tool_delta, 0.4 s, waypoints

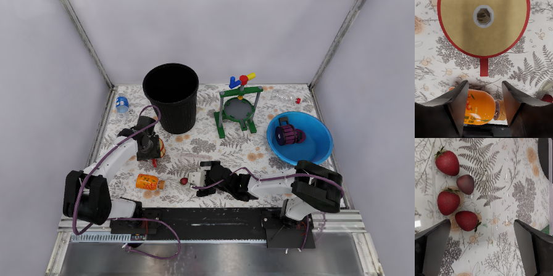R -21 893 354, -71 55 45, 12 -53 84, 86. L -248 874 423, -5 94 33, 99 1 13, 45. Camera 961, -1 86 51, 100 1 0

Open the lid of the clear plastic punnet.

R499501497501500503501 L500500500500500500501
